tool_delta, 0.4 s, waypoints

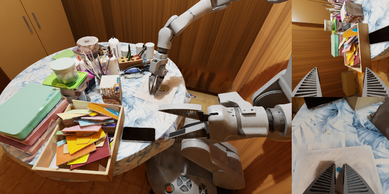R 43 643 692, -20 91 -37, -88 0 48, 22. L 65 378 271, -92 33 20, 32 94 -9, 119. Camera 668, 0 70 71, 100 0 0

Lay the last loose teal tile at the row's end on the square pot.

R498499503500500500502
